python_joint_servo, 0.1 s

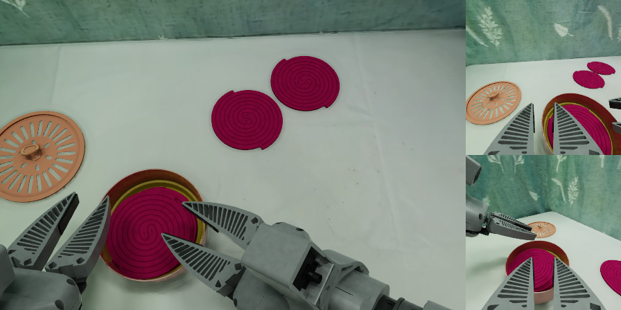R joints -87 -25 -27 -146 0 -53 30, 366 125 99, 44 77 -46, 87 -49 0, 36. L joints 122 9 -18 -161 -20 54 -4, 390 254 92, 83 -10 -55, -10 -99 2, 36. Camera 272 59 538, 40 1 -92, 2 -100 -1
right.servo_j([-1.517, -0.430, -0.463, -2.540, -0.004, -0.927, 0.529])
right.gripper.move(0.036)
left.servo_j([2.132, 0.155, -0.315, -2.817, -0.353, 0.942, -0.066])
left.gripper.move(0.036)

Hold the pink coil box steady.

right.servo_j([-1.410, -0.419, -0.526, -2.470, -0.004, -0.934, 0.560])
right.gripper.move(0.031)
left.servo_j([2.114, 0.192, -0.318, -2.800, -0.360, 0.956, -0.060])
left.gripper.move(0.031)
